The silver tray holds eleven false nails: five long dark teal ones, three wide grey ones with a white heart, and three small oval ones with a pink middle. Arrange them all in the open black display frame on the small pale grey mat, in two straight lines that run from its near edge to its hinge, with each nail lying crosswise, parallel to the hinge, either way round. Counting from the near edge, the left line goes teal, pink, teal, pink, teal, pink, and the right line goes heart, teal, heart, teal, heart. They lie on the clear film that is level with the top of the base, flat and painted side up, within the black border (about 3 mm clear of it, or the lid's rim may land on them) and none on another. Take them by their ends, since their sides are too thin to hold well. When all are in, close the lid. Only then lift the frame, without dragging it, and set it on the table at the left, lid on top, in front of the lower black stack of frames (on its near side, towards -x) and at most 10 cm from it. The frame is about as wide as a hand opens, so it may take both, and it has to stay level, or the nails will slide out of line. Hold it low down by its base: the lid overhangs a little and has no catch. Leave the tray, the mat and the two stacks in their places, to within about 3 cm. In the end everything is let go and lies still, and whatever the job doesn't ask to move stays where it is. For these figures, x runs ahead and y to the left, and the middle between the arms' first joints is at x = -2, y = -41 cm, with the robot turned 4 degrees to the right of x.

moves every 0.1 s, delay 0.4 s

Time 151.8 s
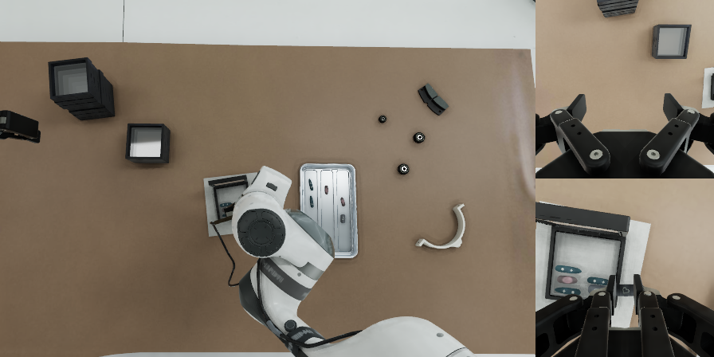C581 R494715274495597524596499528020e571596184 L395649293501600504600499499088e397586171

R487502504502504502490
R489503503501504502490
R489504502501504502490
R490504502501503502490
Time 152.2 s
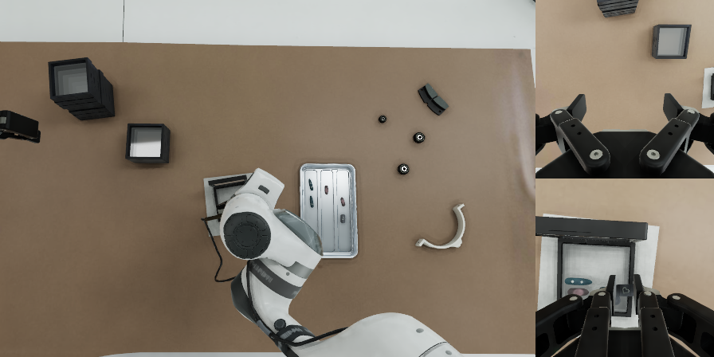C581 R491717274496597525598499521020e568598185 L395649293501600504600499499088e397586171

R490501502502502502490
R491499502502502502490
R491496502502502502490
R491495502502502503490
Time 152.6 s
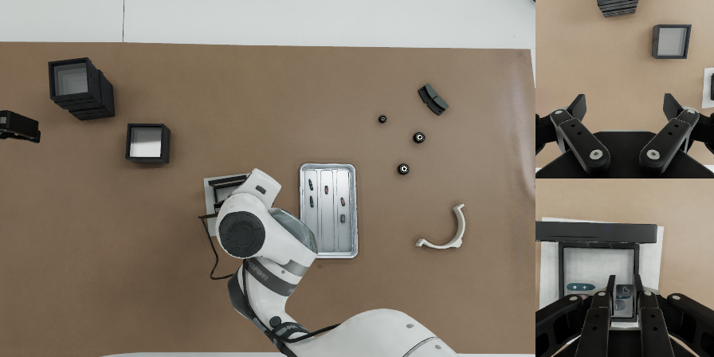C581 R489719274496597525598499518020e566600186 L395649293501600504600499499088e397586171

R492495502502501503490
R492496501501501503490
R493496501
R494497501
